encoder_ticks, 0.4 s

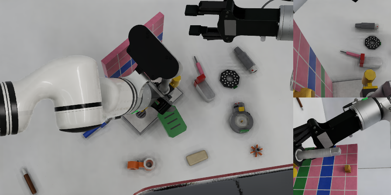R joints 34 77 -137 -55 -8 -56 -25, 428 -85 303, 33 91 -24, 14 21 97, 48. L joints -68 -91 157 90 -46 -42 324, 360 -15 156, 32 -39 -86, -84 -54 -6, 30. Camera 100 55 831, 35 -6 -93, -16 -99 0
2432,2925,490,1419,1953,1411,1760,48,1276,1008,3838,3076,1521,1566,5731,30

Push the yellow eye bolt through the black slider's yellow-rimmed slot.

2432,2925,490,1419,1953,1411,1760,49,1298,985,3837,3047,1535,1578,5754,0
